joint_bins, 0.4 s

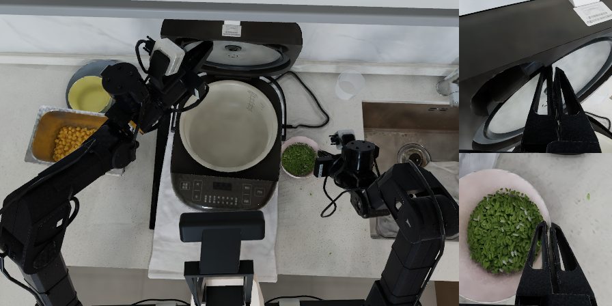R joints 5 106 -27 -50 9 6, 379 -266 53, 63 23 -74, 11 -97 -21, 3. L joints -36 104 -92 -25 -5 12, 497 23 401, 75 -66 -3, -66 -75 0, 0. Camera 136 -10 993, 26 -1 -97, -2 -100 0

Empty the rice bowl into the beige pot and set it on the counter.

125 88 113 186 130 127 0 128 128 128 128 128 128 0
